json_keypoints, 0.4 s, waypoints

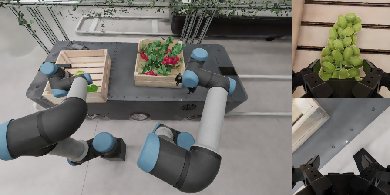R 331 -254 142, 0 1 -100, -69 -72 0, 85. L 455 551 56, 43 5 -90, 12 -99 0, 85. Camera -151 9 832, 51 -2 -86, 0 -100 2
{"right": {"points": [331.2, -255.3, 261.8, 367.1, -216.4, 142.0, 294.4, -292.2, 141.6]}, "left": {"points": [403.6, 545.4, 164.7, 460.8, 499.3, 56.3, 448.5, 603.4, 56.2]}}

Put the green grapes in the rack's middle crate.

{"right": {"points": [331.2, -255.3, 261.7, 367.1, -216.4, 141.9, 294.4, -292.2, 141.5]}, "left": {"points": [403.9, 544.7, 159.8, 459.6, 498.1, 50.9, 448.6, 602.2, 51.0]}}
